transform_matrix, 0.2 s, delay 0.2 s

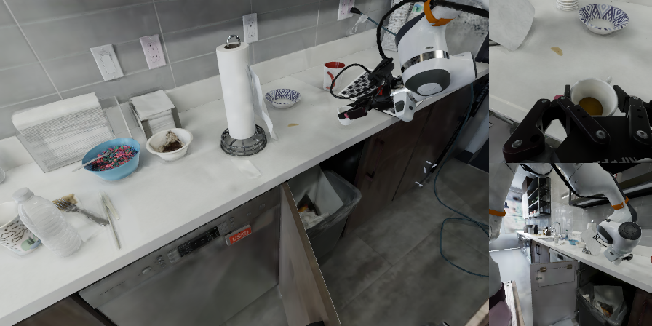R 672 -151 67, 75 31 -58, 39 -92 0, 65. Camera 157 520 514, 69 -35 -64, -51 -86 -8
matrix: 0.530 0.387 0.754 0.672 0.226 -0.922 0.315 -0.151 0.817 0.003 -0.576 0.067; gripper: 0.065

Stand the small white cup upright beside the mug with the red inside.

matrix: 0.534 0.386 0.752 0.667 0.220 -0.922 0.318 -0.149 0.817 -0.004 -0.577 0.070; gripper: 0.044
